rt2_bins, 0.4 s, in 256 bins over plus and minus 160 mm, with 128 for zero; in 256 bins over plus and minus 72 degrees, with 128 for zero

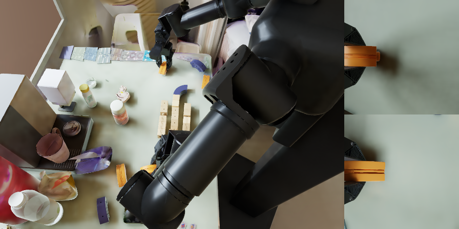R 511 -209 31, -1 0 -100, 98 21 -1, 33. L 228 301 30, 27 22 -94, -64 77 0, 33. Camera -10 539 986, 28 -45 -85, -85 -53 0

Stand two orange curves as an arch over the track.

0 110 138 160 130 122 142 199 142 103 167 123 135 126 198
